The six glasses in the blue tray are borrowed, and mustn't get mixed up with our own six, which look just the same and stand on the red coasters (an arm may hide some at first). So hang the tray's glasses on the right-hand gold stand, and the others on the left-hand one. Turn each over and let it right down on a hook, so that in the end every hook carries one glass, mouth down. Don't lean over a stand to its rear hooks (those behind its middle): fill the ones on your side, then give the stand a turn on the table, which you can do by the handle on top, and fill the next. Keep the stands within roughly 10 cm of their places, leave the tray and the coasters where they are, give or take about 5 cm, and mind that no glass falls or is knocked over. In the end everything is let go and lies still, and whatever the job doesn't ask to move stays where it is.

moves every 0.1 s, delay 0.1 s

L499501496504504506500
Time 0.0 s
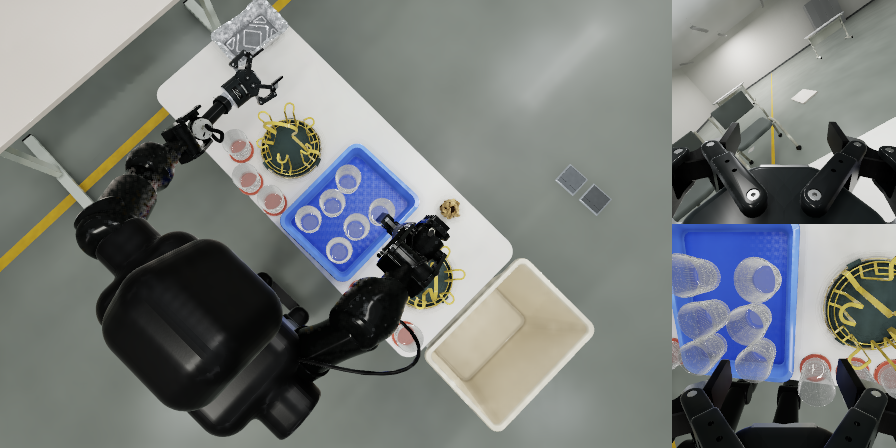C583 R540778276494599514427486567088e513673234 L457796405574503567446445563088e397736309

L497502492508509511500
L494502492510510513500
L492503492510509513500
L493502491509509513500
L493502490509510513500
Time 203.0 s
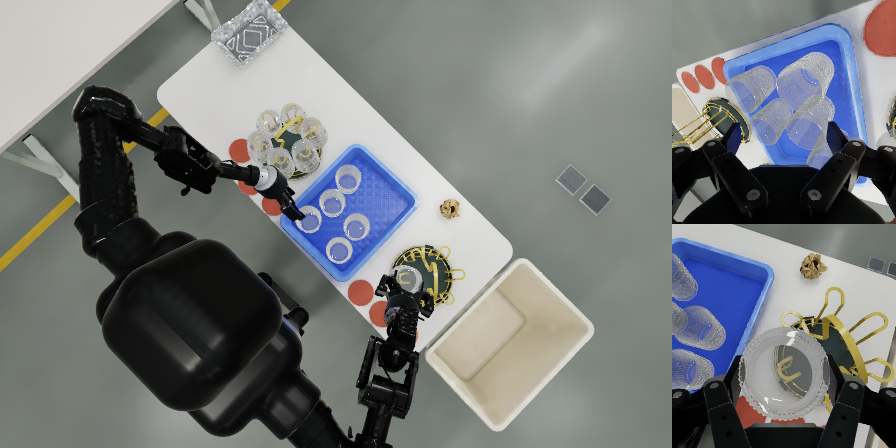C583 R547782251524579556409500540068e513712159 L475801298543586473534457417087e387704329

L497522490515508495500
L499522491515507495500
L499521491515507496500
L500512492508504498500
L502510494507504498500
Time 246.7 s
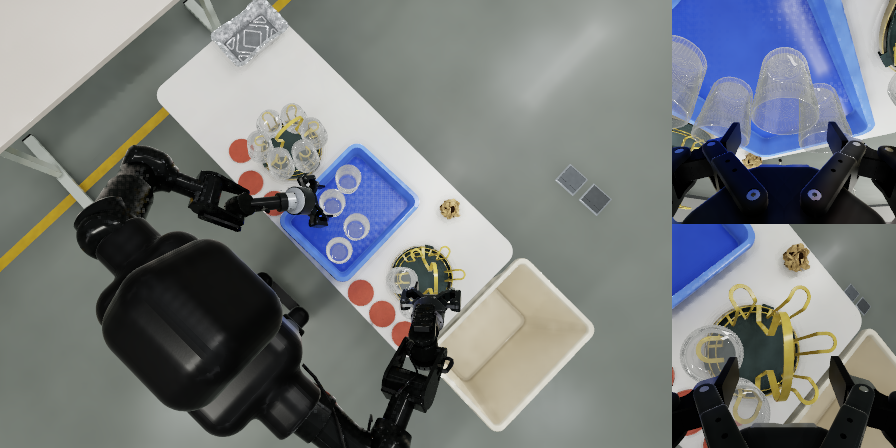C583 R565789248528582550405532501078e520710167 L495819306551585514526500403087e394736309

R502502504e503501504
hold
hold
hold
hold
R501504502500499500460 L503504501
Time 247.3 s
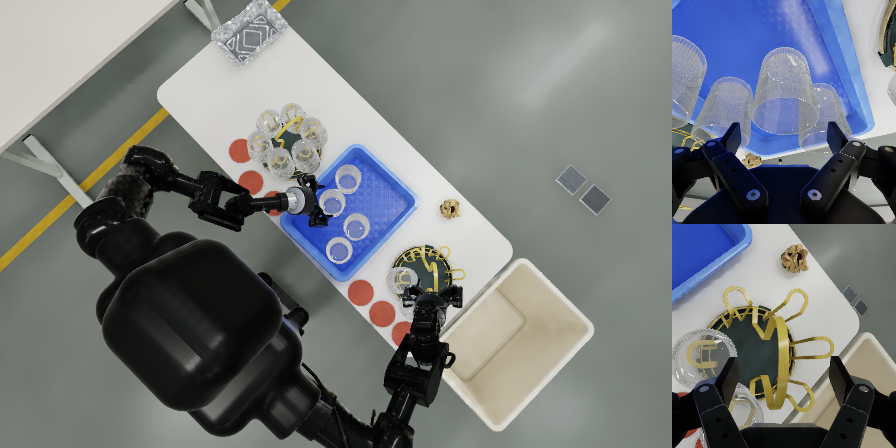C583 R567790249529582549406533500078e522710169 L495819306551585514526500403087e394736309

R502506504500500500460 L505508501
R501507504500500500470 L506509500
R501506504500500500489 L505507500
R501505503 L505506500
R501504503 L505506500
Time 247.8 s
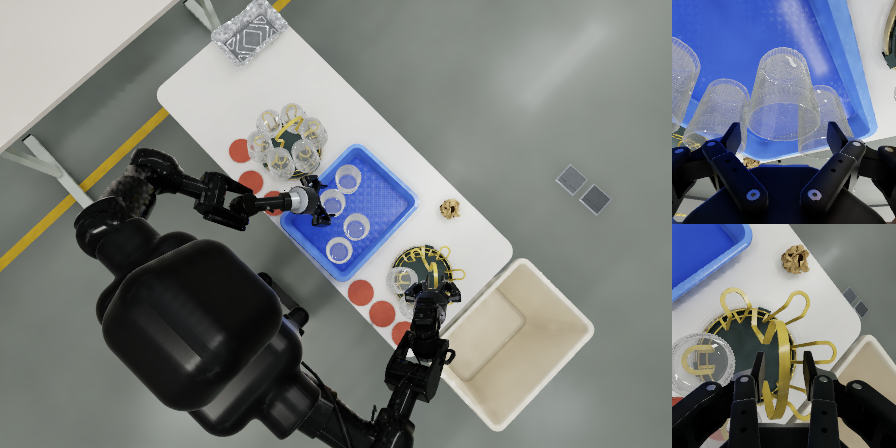C583 R567793251529582550406534499036e522712171 L497822308551585514526500403087e397737308

R502504502e504498506 L504506500
R502504502e504497506 L504505500
R502503502 L503505499
R501503502 L503504499
R500503502 L503504499
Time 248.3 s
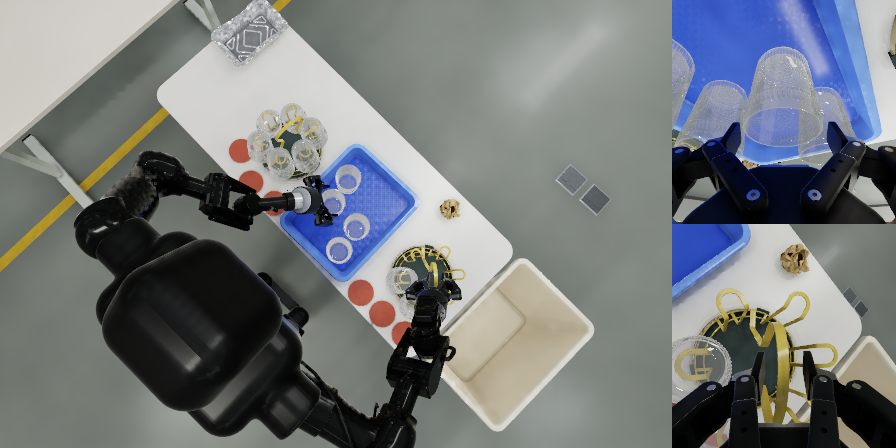C583 R568795252529582550406534499035e524712173 L499825308551585514526500403087e399738307

R501502502 L503503499
R501502502 L503503499
R500503501 L502503499
R500503501 L502502499
R500502501e503496504 L502502499
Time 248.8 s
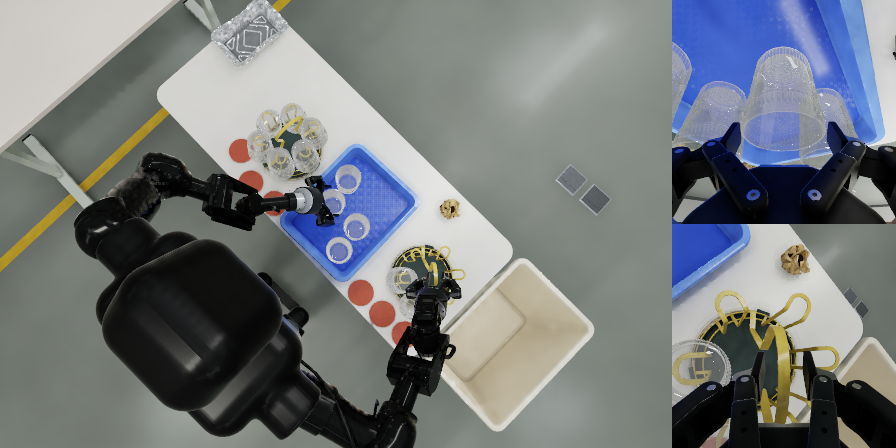C583 R568796253529582550406534499035e524713174 L500827308551585514526500403087e401739306

R500502501e503495504 L502502500
L502502500
R502501500 L502502499
R501502500 L502502499
L501502499
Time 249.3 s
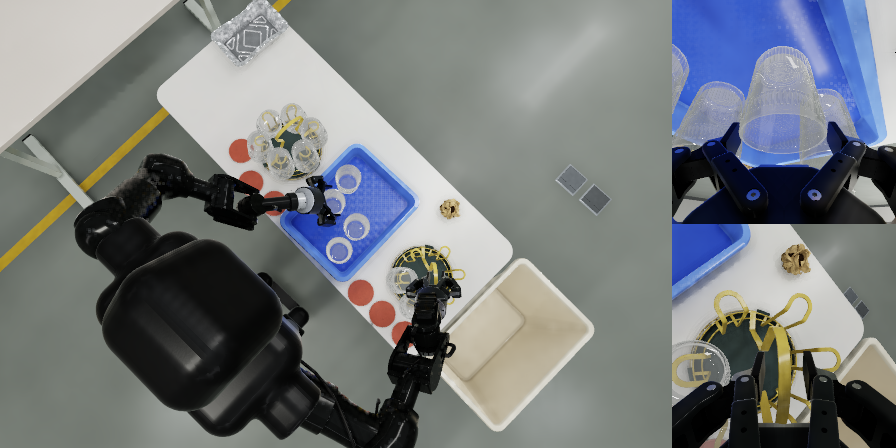C583 R569796253529582550406534499035e525712175 L501828308551585514526500403087e402739306

R500502501 L501502499
R501502501 L502502499
R500502501 L502502499
R500502501 L502502499
R500502501e502496504 L501502499
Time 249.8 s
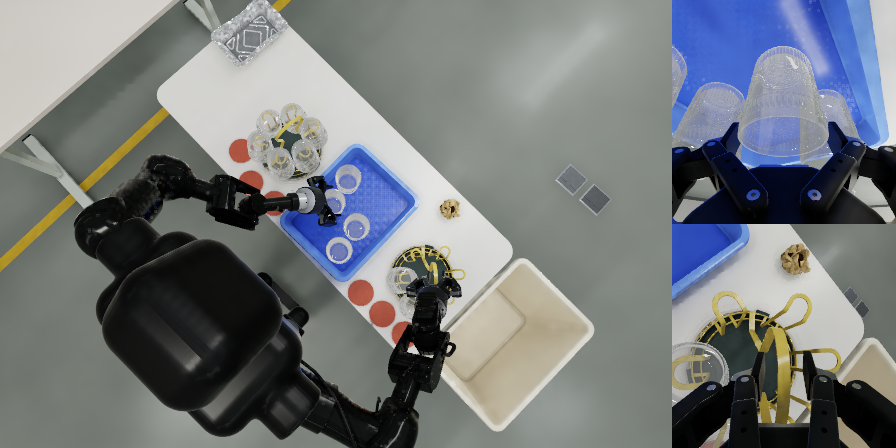C583 R569797253529582550406533499035e525713175 L501829309551585514526500403087e403740305

Re502496504
hold
hold
hold
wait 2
R501500499500500500470
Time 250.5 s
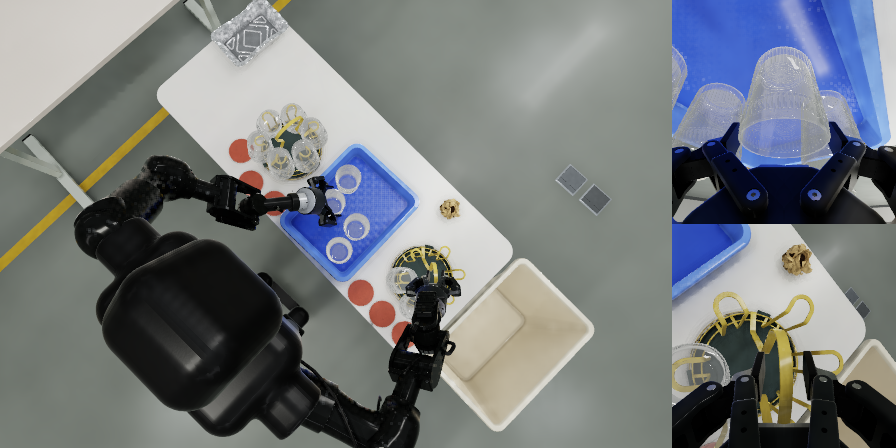C583 R569798254529582550406533499035e525712176 L501829308551585514526500403087e403740305

R500500500500500500470
R500500500500500500482
hold
hold
hold
R499499500501503502500
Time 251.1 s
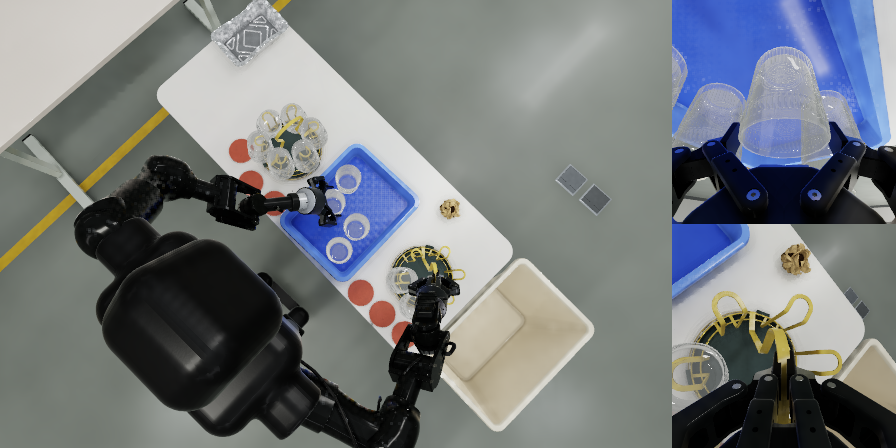C583 R569798254529582550406534499006e525712176 L501829308551585514526500403087e403740305

R499498500502507504500
R500498501504511507500
R500497502506514509500
R501498502506516509500
R501498502506516509500
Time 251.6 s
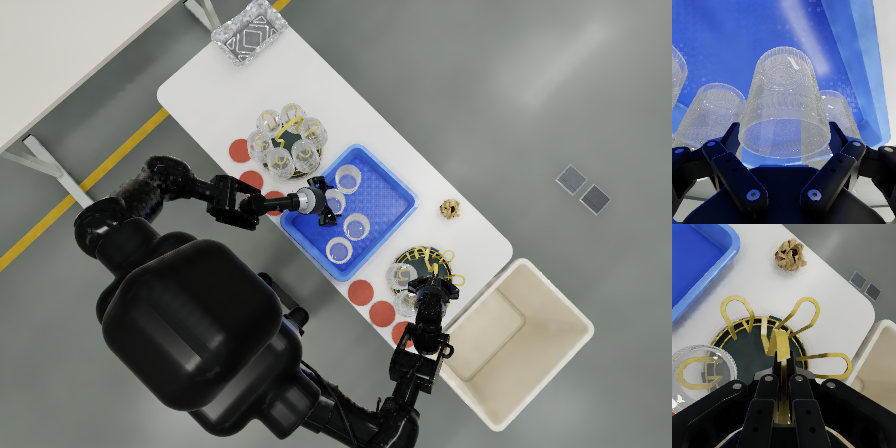C583 R569798253528583549404521519006e525713176 L501829308551585514526500403087e403740305

R499498503506515509500
R499499504506515509505
R499499504506515509500
R499499503506515509500
R499499502506515509500
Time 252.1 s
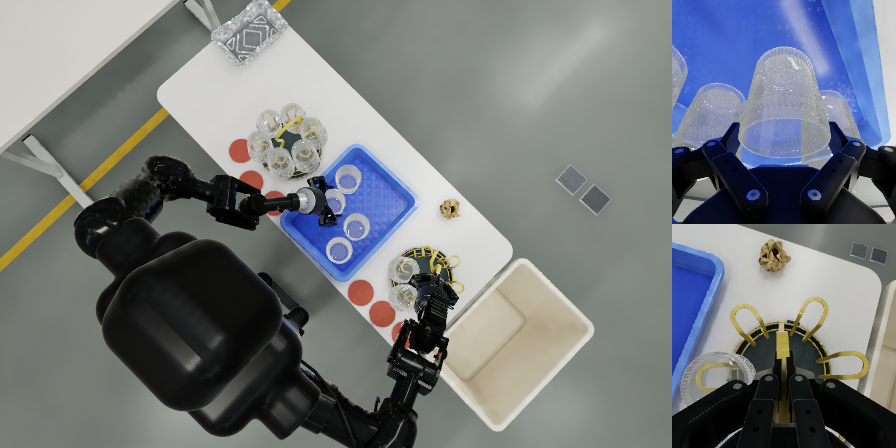C583 R569797253529583549412502548006e524714175 L501829308551585514526500403087e403740305

R499499502506515509500
R499499503506515509500
R499499503506515509500
R499499503506515509500
R499500503506515509500
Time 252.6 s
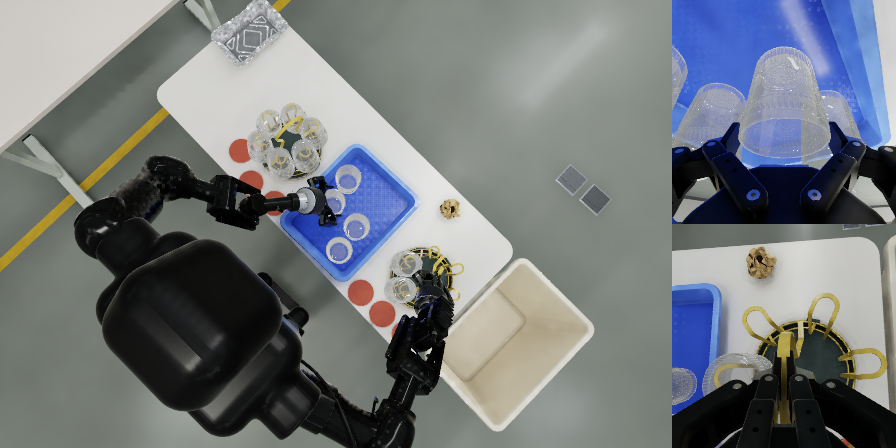C583 R569797253528583549431482570006e524716174 L501829308551585514526500403087e403740305

R499500503506515509500
R499500502506515509500
R499500502506515509500
R499500502506515509500
R499500502506516510500
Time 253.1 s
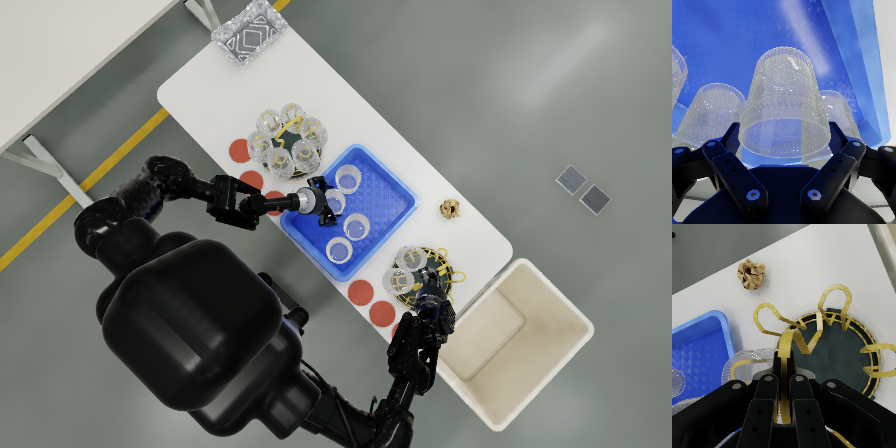C583 R568797253529582549458465584006e523718173 L501829308551585514526500403087e403740305

R499500502506516510500
R500499502506515509500
R500499502506515509500
R500499503506516509500
R500499503506516509500
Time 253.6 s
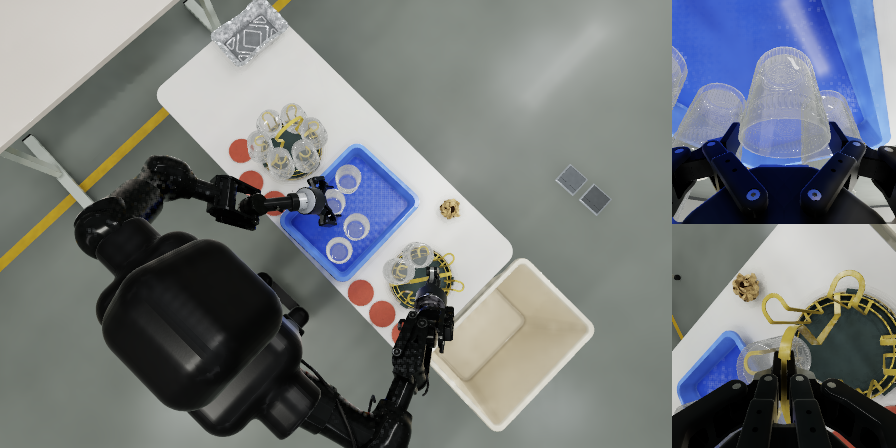C583 R568797253528582549492451587007e522719173 L501829308551585514526500403087e403740305

R500499502506515509500
R501499502506515509500
R501499502506515509500
R501499502506516509500e502497501
R502499501506516509500e502495502
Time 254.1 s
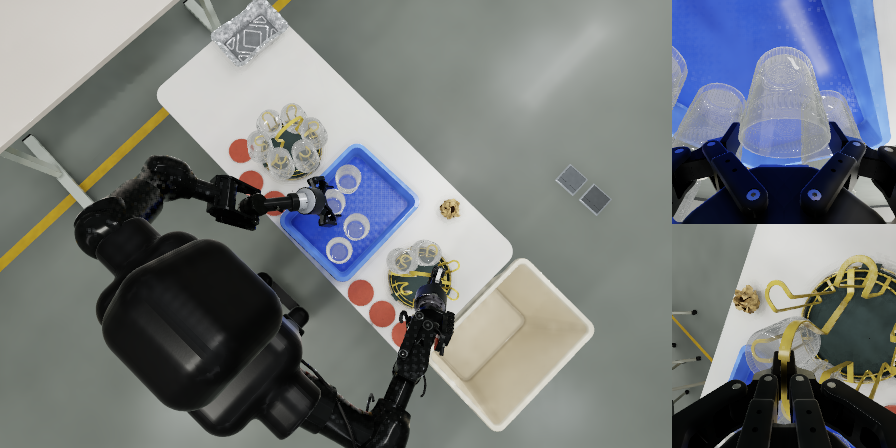C583 R568797254528582550526444579007e522721173 L501829308551585514526500403087e403740305

R502499500505515508500
R502498500506515509500
R502498501506516509500
R502499502506516509500
R501498502506515509490e501498501
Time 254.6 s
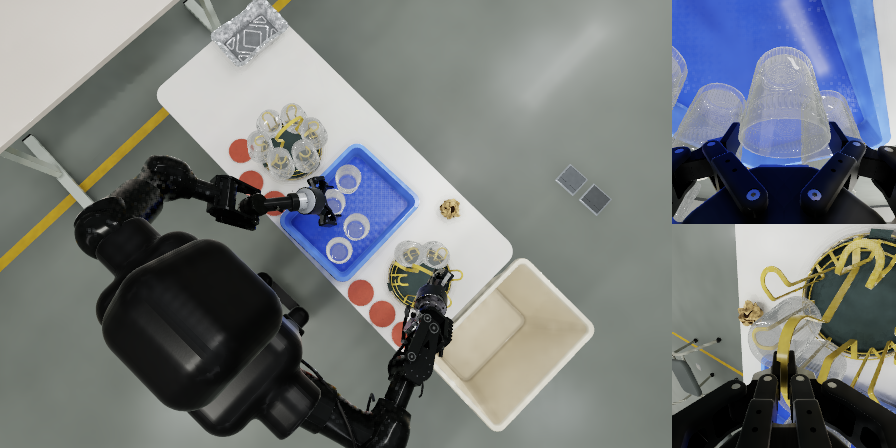C583 R568797254528582549556444561007e522721173 L501829308551585514526500403087e403740305

R501498502505512507504e502495502
R503498500503509504500
R502498500502505502500
R501498501501501500490
R501498502
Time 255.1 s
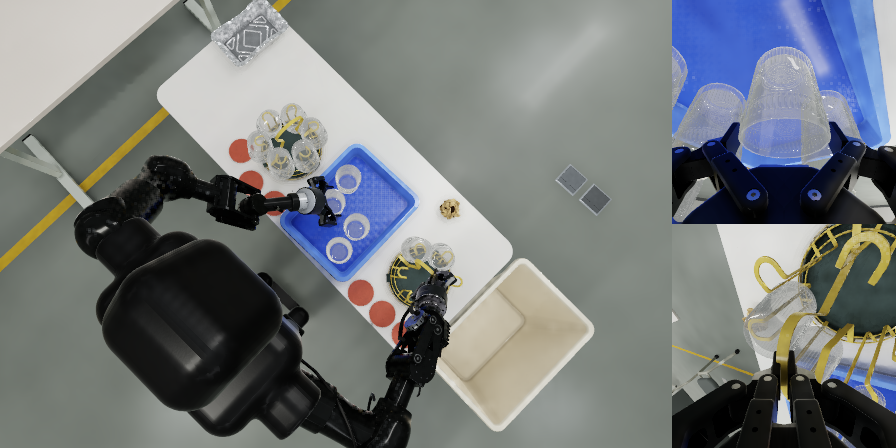C583 R568797254528582549571448547007e522721173 L501829308551585514526500403087e403740305

R501498501501500500504
R501498501
R502498502
R502498501
R501498501
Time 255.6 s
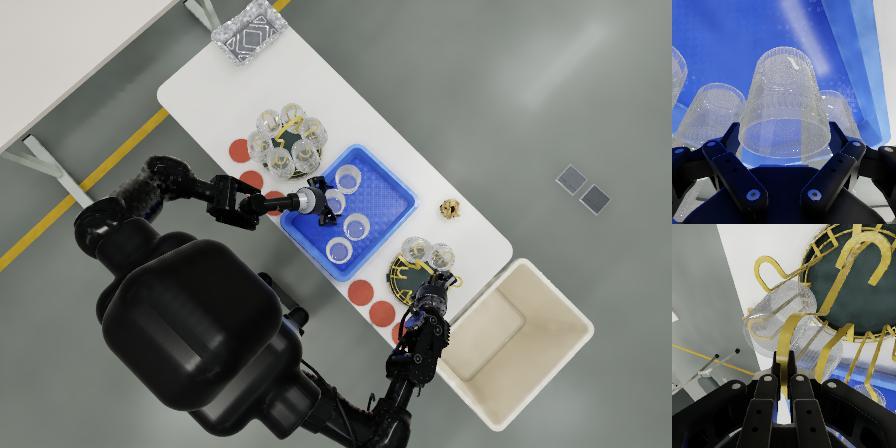C583 R568797254528582550571448547007e522721173 L501829308551585514526500403087e403740305

R501498502
R501498501
hold
hold
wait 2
R500500501500500499533 L500500500500500500473
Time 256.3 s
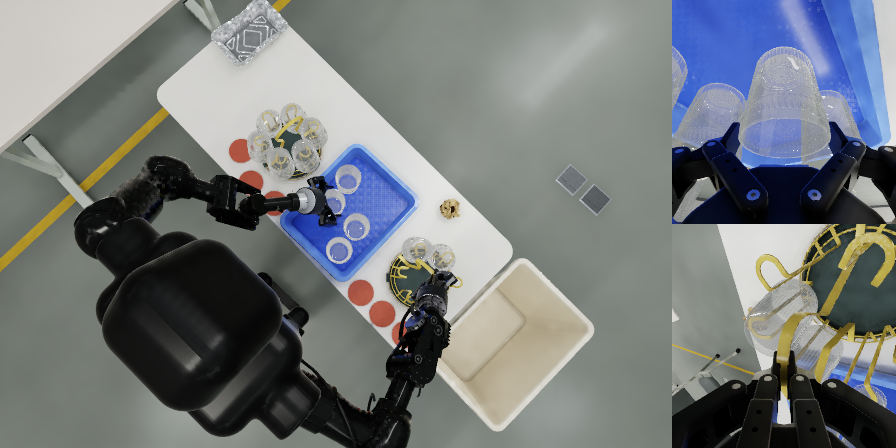C583 R568797254528582550571447547007e522721173 L501829308551585514526500403087e403740305

R500500500500500500533 L500500500500500500473
R499501499499500500522 L500500500500500500481
R498504497498500501505 L500500500500500500481
R498504498 L500500500500500500481
R499503498
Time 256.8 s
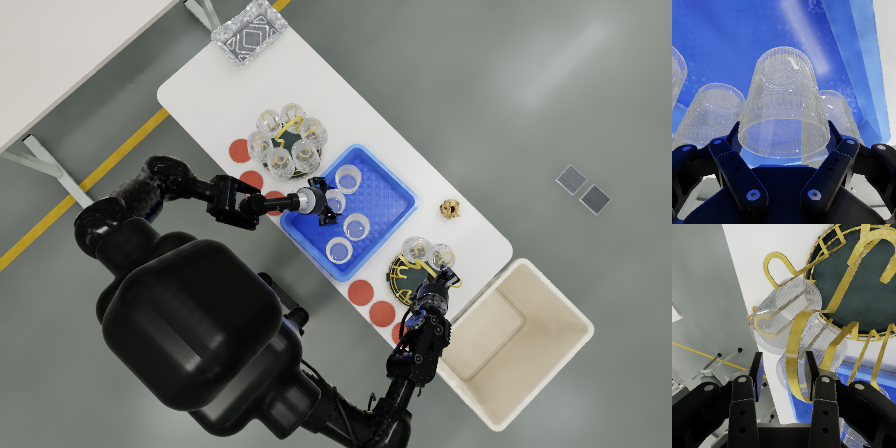C583 R569796255529582550571447547038e522720173 L501829308551585514526500403080e403740305

R499502499
R497495495 L500490500
R495488492 L500479500
R494480488501500499500 L501468503499499498490
R492475486502499499500 L500464504498499498490
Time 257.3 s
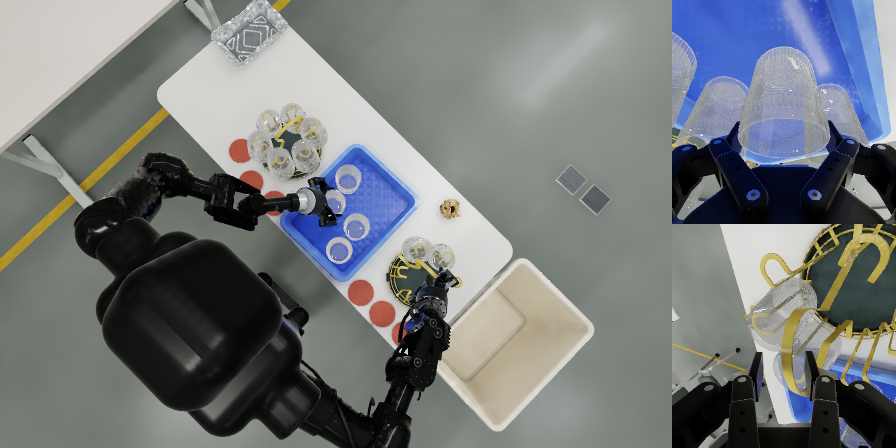C583 R567793252528582550571447547038e521717171 L501824307551585513525499403080e401738307

R492472490504495500500 L501463503492499495490
R493471496507491500500 L503463503487498491490
R495473502508490499500 L504465504485498490490
R496475505508491499500e496482495 L504467502485498491490
R496477508509491499500e498486498 L506467502486498491490
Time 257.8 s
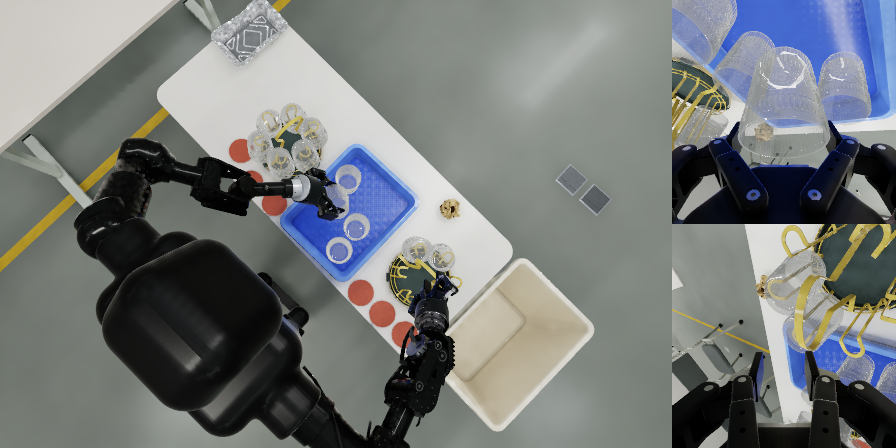C583 R562778251519574564563441550038e518706164 L504804307563578495526473407080e392732313

R497479508508490499500 L509466500485498491490
R495480510509490499500 L510467499485498491490
R495479511510490498500 L511467499485498490490
R494478512511489498500 L512467498485498490490
R493479512511488498500 L512468498485498491490
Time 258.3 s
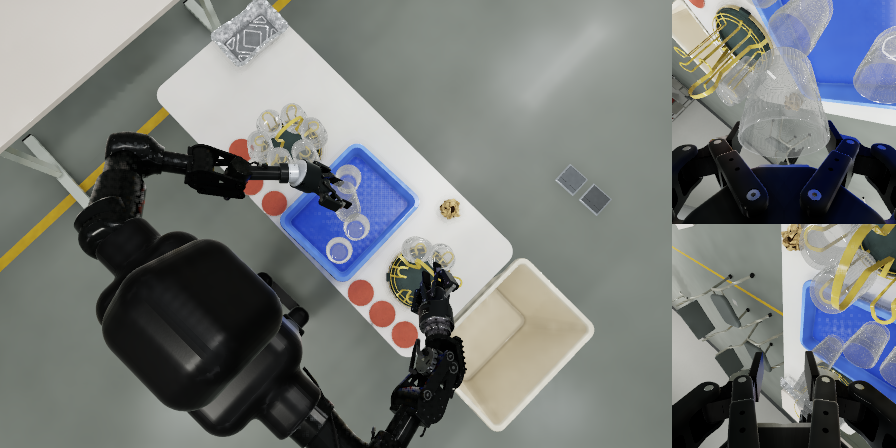C583 R559769256508563577553432550038e517704164 L509788305574563478522446419080e389729315

R492480512511488497500 L512468497485498490490
R491480512512488496500 L513468497485498490490
R490481512512489495500 L513469496486497491490
R489483511512490495500 L513469495486498491490
R486482510513490493500 L512469493486499490490
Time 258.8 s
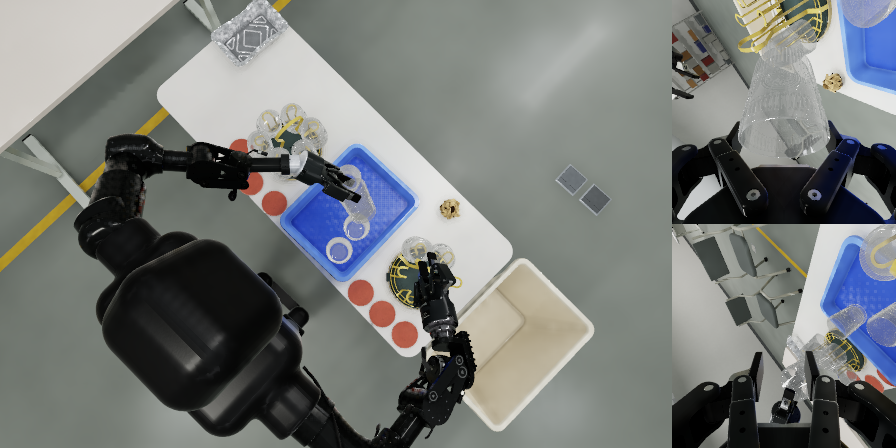C583 R553758262493545589536418545038e518707164 L516772303584542467514423437080e389731314

R486482510514490492500 L512470495486498490490
R485482509514492491500 L512470495486498491490
R485483508515494489500 L513469495486498491490
R484484507514496488500 L512470494486498491490
R485485507513498488500 L510472494487499491490
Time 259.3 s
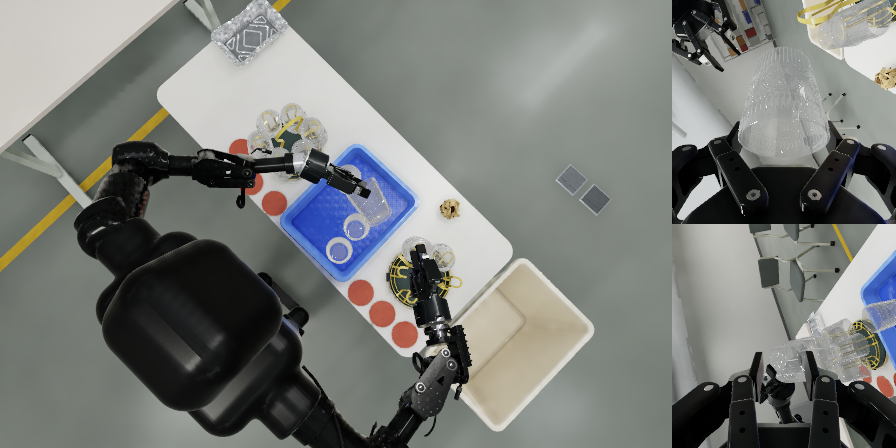C583 R546749267485523596514404525038e517711164 L522756301591518462501409459080e391734311

R487485507513500487500 L509474495488499491490
R487486506513501487500 L509475497489498492490
R488488505512502487500 L508477496489498493490
R490489505512502488500 L508478496490499493490
R491488505512503488500 L507478496490499493490
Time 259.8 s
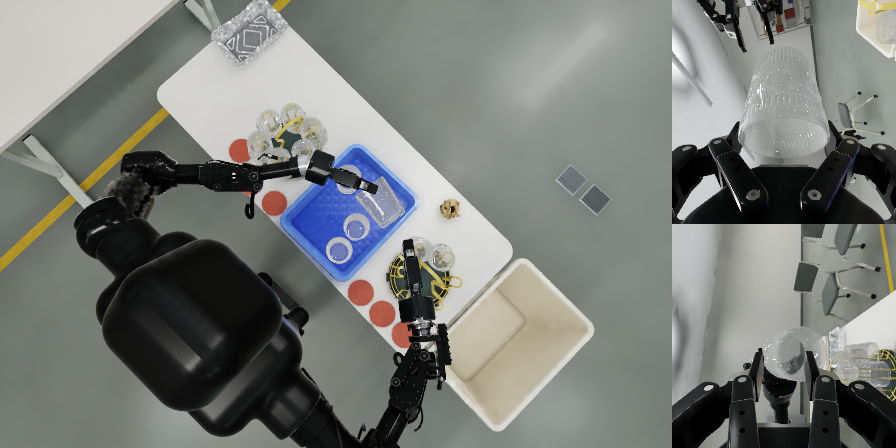C583 R540742270490504599489401503038e515714161 L526745299593498463489403478080e394738307

R492488505512504487500 L507479498490499493490
R492488504512504487500e488530497 L506479498491499493490
R494489504512504487500e486536498 L506480498491499494490
R499493502507503494500 L504487498494499496490
R500497501 L502494499
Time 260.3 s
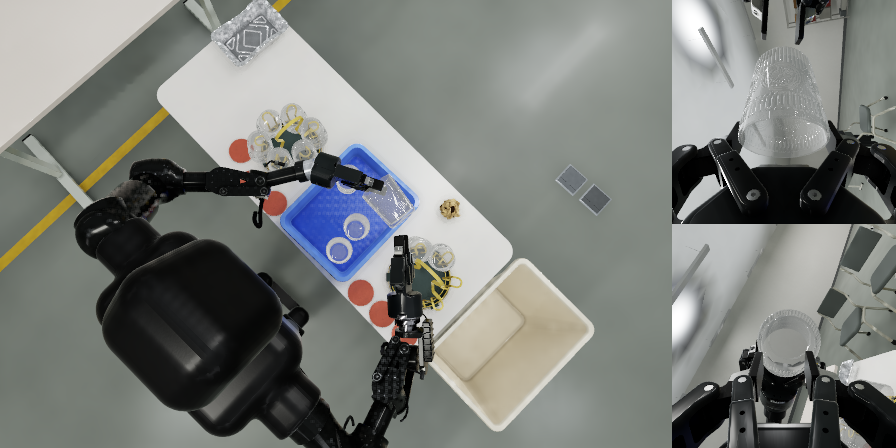C583 R536736273494486599466407485038e511724160 L530735297592483466479402493080e398741303

L500497500
L500498501
L500498501
L499498501
L500498501
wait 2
R500500500500500500540
R500500500500500500540
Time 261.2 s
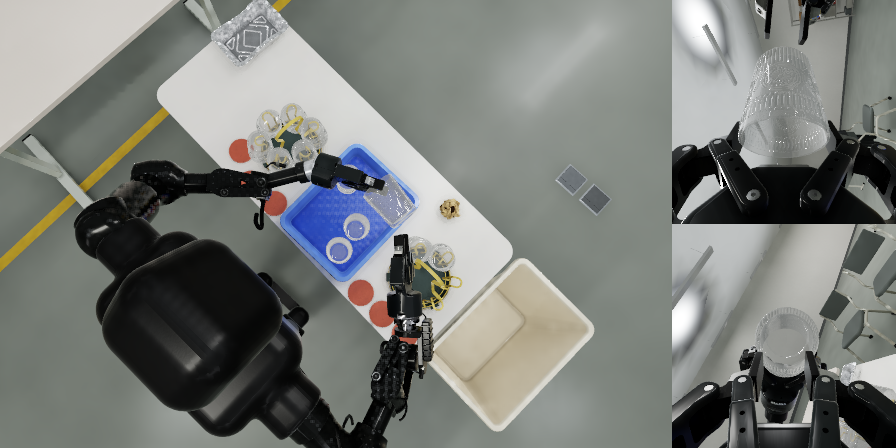C583 R536736273495485599465408484045e510725160 L530735298592482467478403494080e398741303

R500500500500500500529
R500500500500500500511
hold
hold
hold
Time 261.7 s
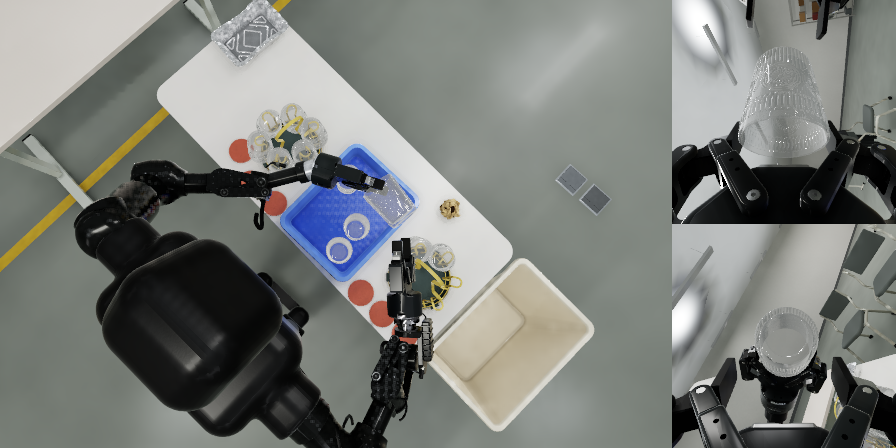C583 R536736273495485599465408484081e511726161 L530734298592482467478403494080e398741303

hold
R500500506
R500499511
R499498513
R499499512e495522507
R499499511e493524507
R501498506
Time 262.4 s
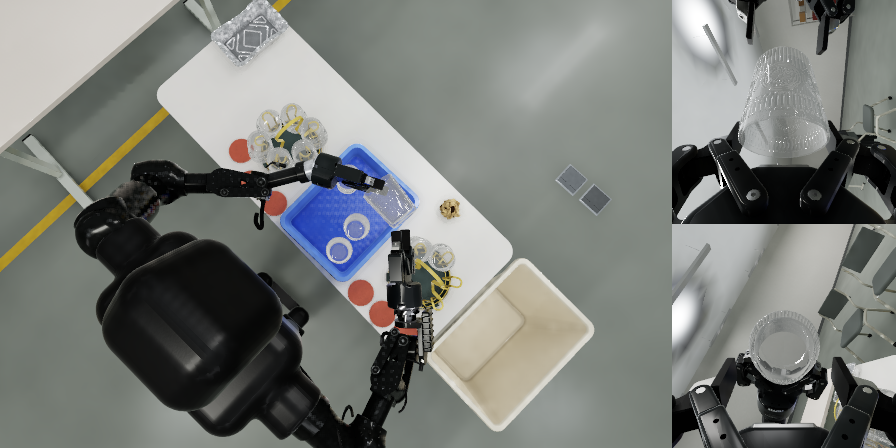C583 R536735278494485599465407484081e511731163 L530734298592482467478403494080e398741303

R500499506
R500499507
R499499508e497514507
R499500508e496516507
R501498506
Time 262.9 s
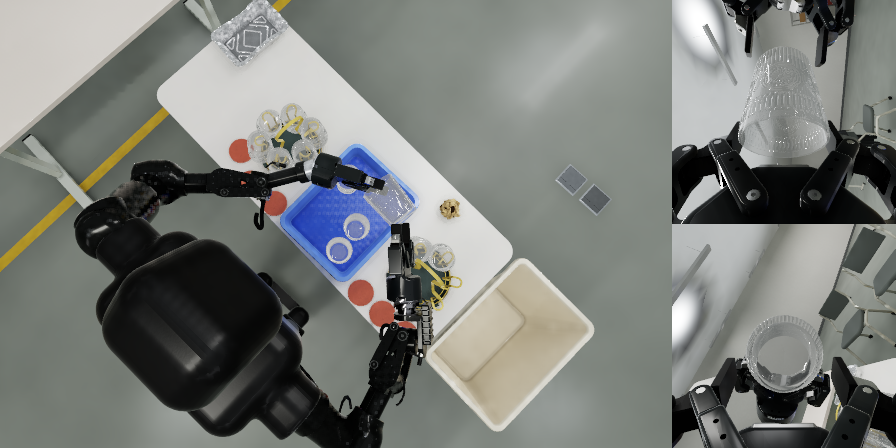C583 R536735282495485599466407484081e510736166 L530734298592482467478403494080e398741303

R500499505
R500500505
R500501505
R500501505e497509506
R500501504e496510505
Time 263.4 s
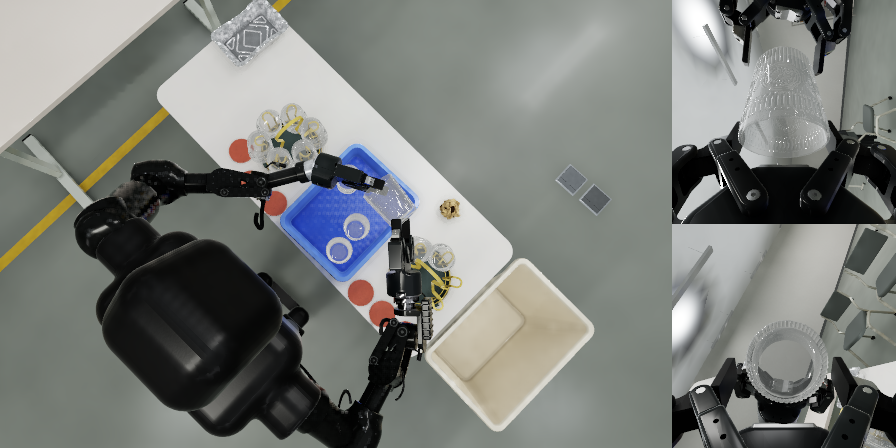C583 R536734284494485599466408484081e509739168 L530734298592482467478403494080e398741303

R501499503
R500500503
R500500503
R500500503
R500500503
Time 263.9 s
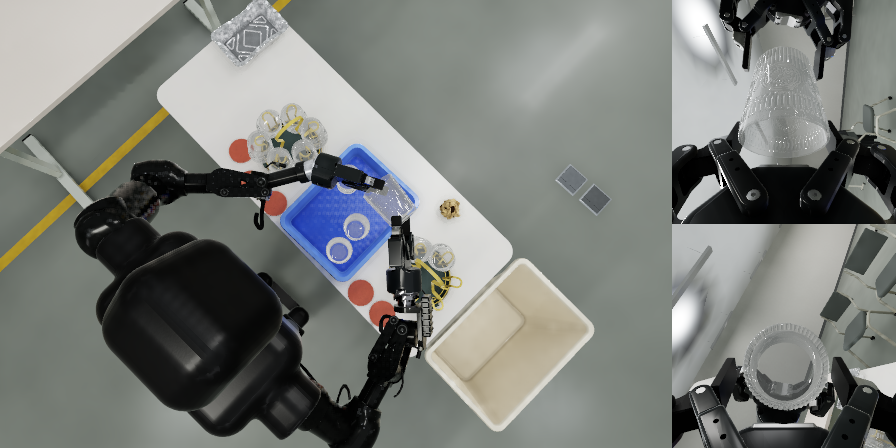C583 R536734286495485599466408484081e509742169 L530734298592482467478403494080e398741303

R499501503
R499501503e498507504
R500501503e497507504
R501499503
R500501503
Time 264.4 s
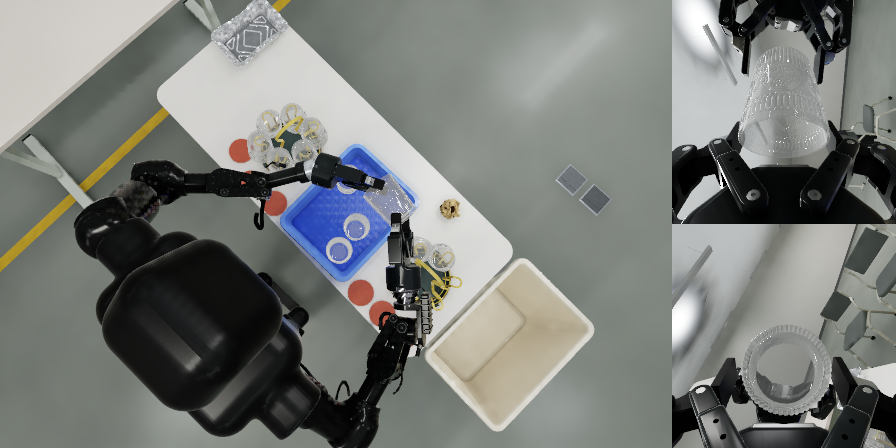C583 R536734287495485599466407484081e508743171 L530734298592482467478403494080e398741303

R500500503
R500501503
R500501502
R500502501
hold
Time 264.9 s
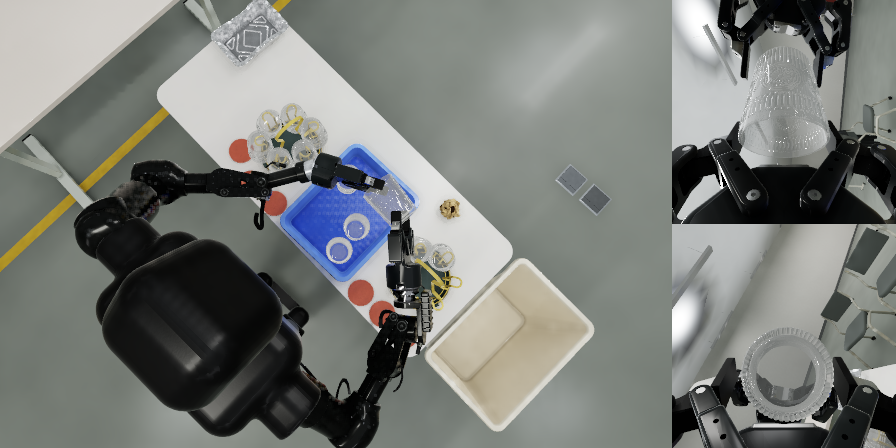C583 R536733288494484599466408484081e509744172 L530734298592482467478403494080e398741303

hold
hold
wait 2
R500500500501500500473
R500500500501500500473
R500500500500500500483
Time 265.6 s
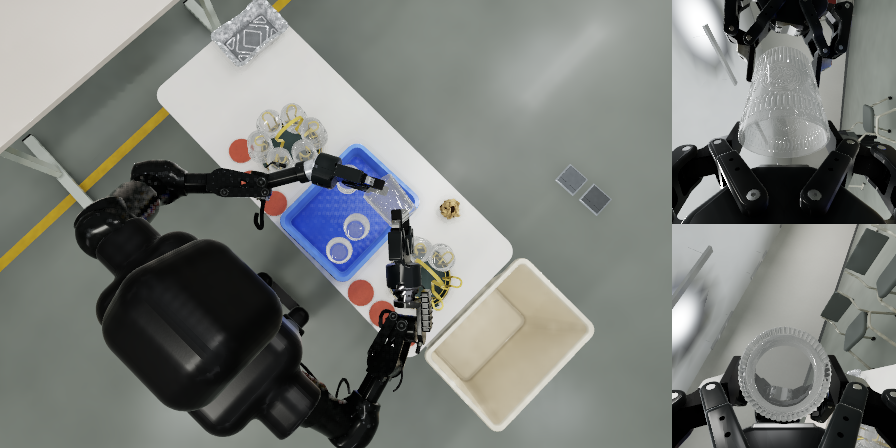C583 R536734288495484599465408483070e509744172 L530734298592481467478403494080e398741303

R500500500500500500487
R500500500500500500487
R500500500500500500487
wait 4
L500500500500500500514
L500500500500500500508
L500500500500500500506
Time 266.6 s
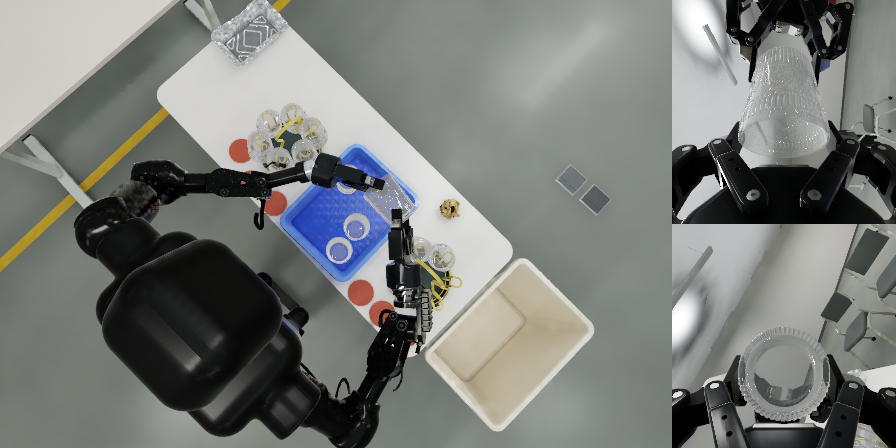C583 R536734288495484599466408483068e509744172 L530734298592481467478403494083e398741303

hold
hold
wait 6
R503499495
R507498491
R510498488
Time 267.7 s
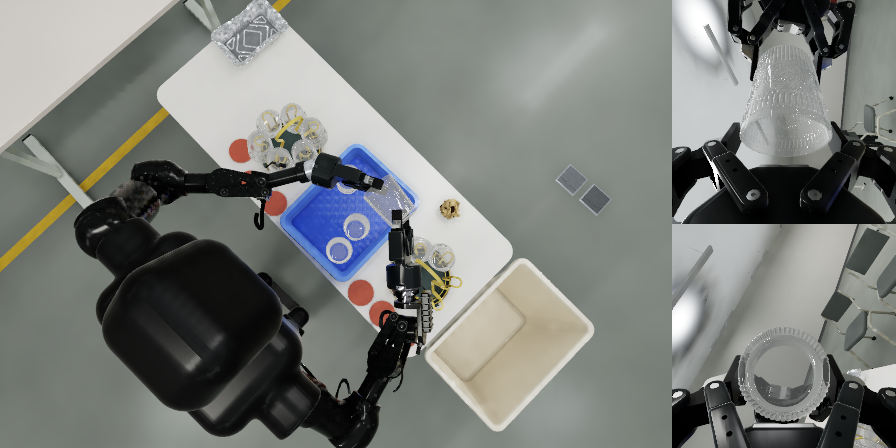C583 R536734287494484599466408483068e509744171 L530734297592481467478403494086e399741303

R508499491
R508500491499500499490
R508499489498500499490
R510499488497500498490
R508499488497500498490
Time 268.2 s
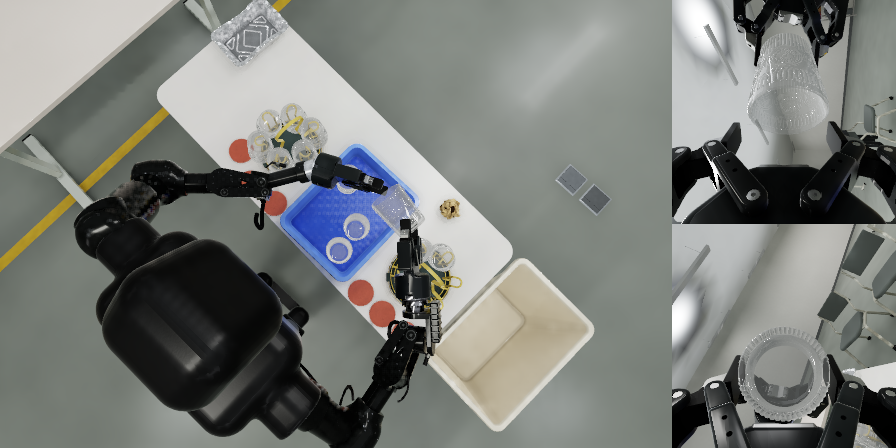C583 R540733282494486599464408485068e509740169 L530734297592481467478403494086e399741303

R506504490493499496490e499495495
R503510491490498494490e500493495
R504509492491499493490
R502511492492500494490
R501513493492500495490
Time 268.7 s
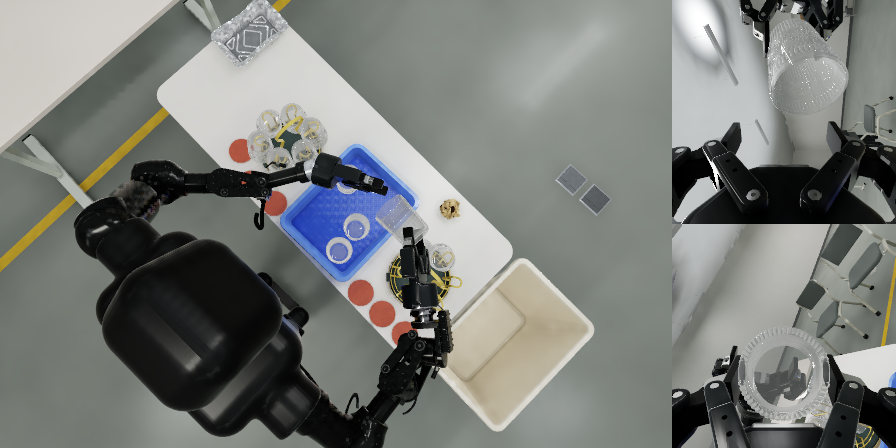C583 R543737277492500600456410496068e510736166 L530734297592481467478403494086e399741303

R500514493492499495490
R499513493493499495490
R499509496495499497490
R499509496496499497490
R499512495494499495490e498500498
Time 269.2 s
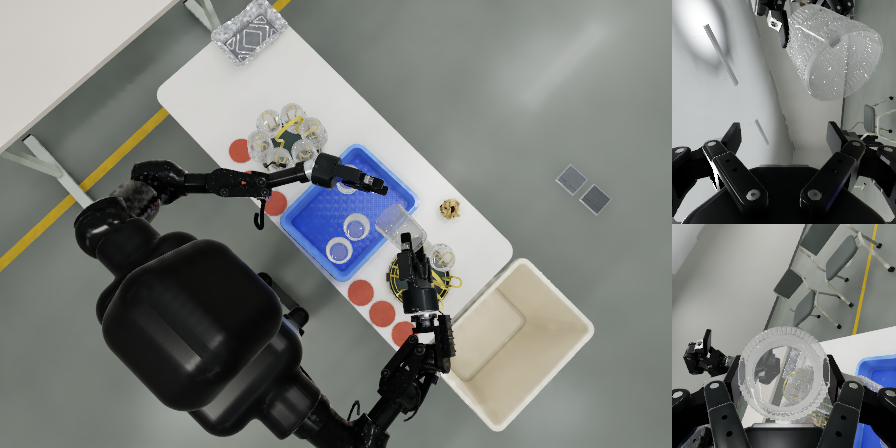C583 R543743274491512599449414506068e510732163 L530734297592481467478403494086e399741303

R498514494493499495490
R498512494495499496490
R498512495495499496490
R499512495494500496490
R498513494494499495490
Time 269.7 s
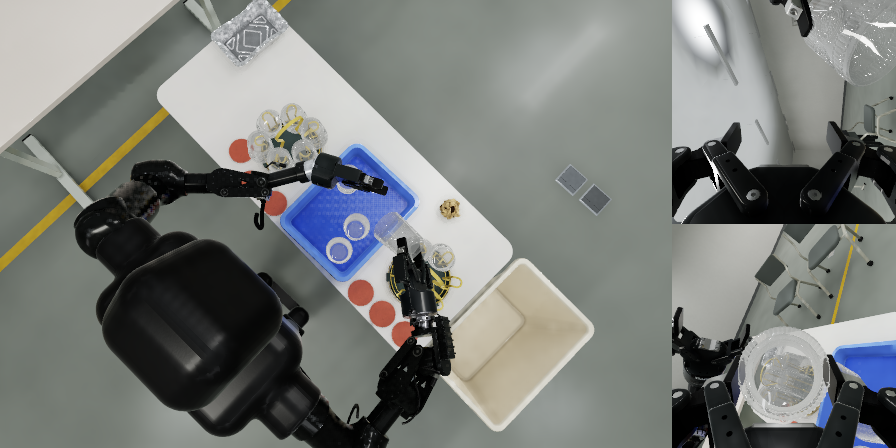C583 R542750272491523597442420514068e510731162 L530734297592481467478403494086e399741303

R497515494494499495490
R497514494494499495490
R497513495494499496490
R498512495494499495490
R498513494494499494490
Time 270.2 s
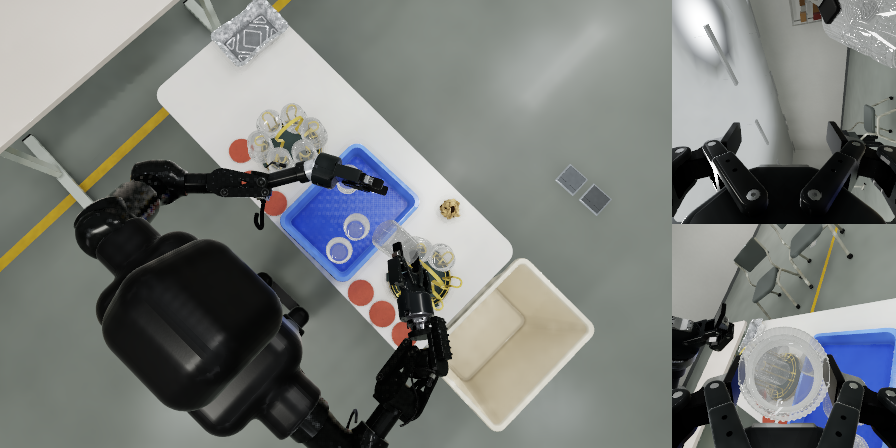C583 R541756269492534594435427521068e509728160 L530734297592481467478403494086e399741303

R497514493493499494490
R497515493493499495490
R498510496496500497490
R498510495495500496490
R497512494493499493490
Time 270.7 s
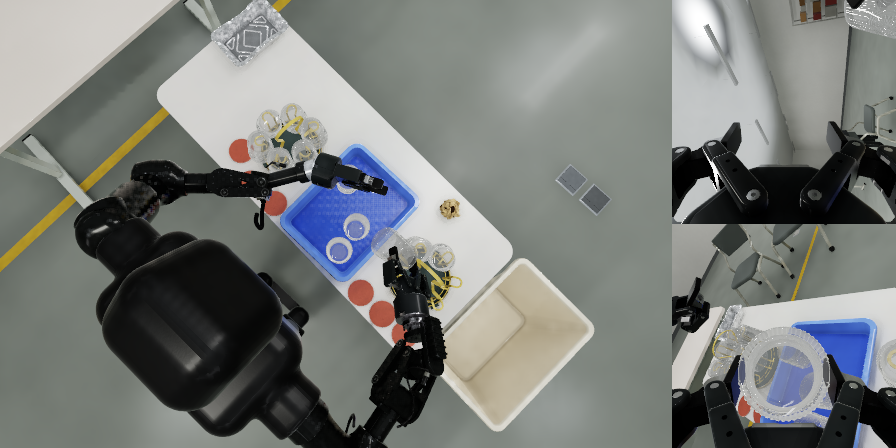C583 R540762266495544590428436527068e509726159 L530734297592481467478403494086e399741303

R497513493492499492490
R497511494494499494490
R498511494493498494490
R498513494492499492490
R497513493492499492490
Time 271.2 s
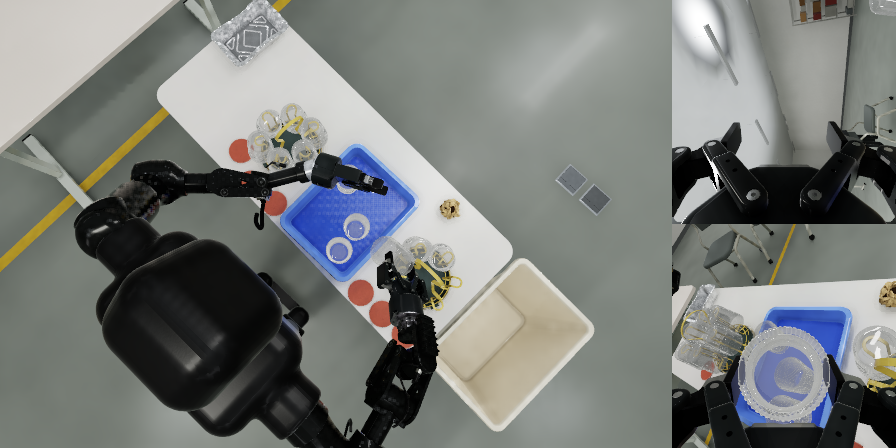C583 R540768263500555583420450533068e509723158 L530734297592481467478403494086e399741303

R497509495495499495490
R499509496494499494490
R499511495492498493490
R498510495492498493490
R499506497495499495490
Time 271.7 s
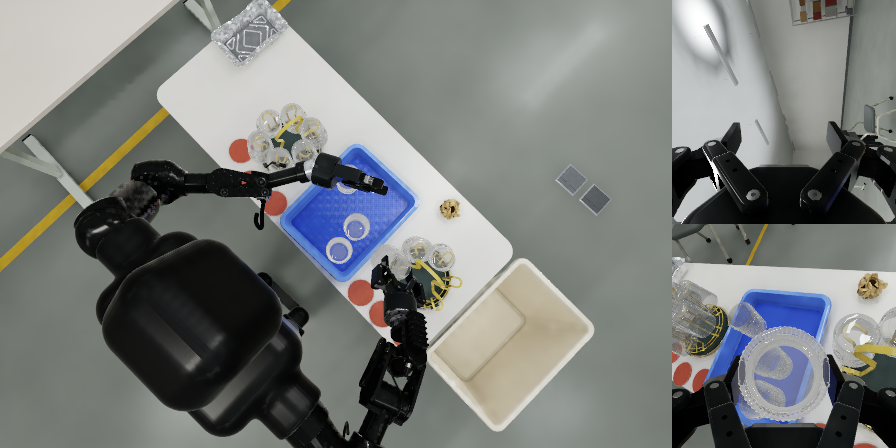C583 R539774260505565576414464537068e509721157 L530734297592481467478403494086e399741303

R499506497495499494490
R500508496493499493490
R499508497493498494490
R500507498494498494490
R501506498495499494490
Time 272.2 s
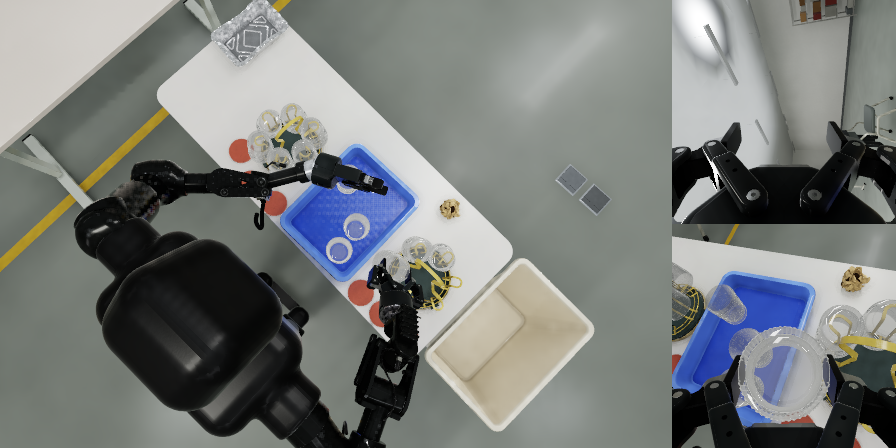C583 R539777258511572568410478538068e510720158 L530734297592481467478403494086e399741303

R501505498495499494490
R501505499495499494490
R500504500496499495490
R500504500497499496490
R500504499497499497490
